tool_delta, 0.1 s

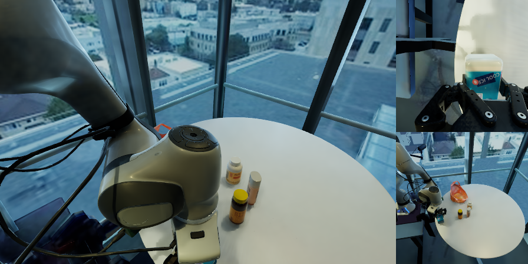R -13 494 217, -1 100 0, 59 0 81, 58. Camera 546, 0 55 84, 100 0 0

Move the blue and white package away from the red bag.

R487506521500500509461
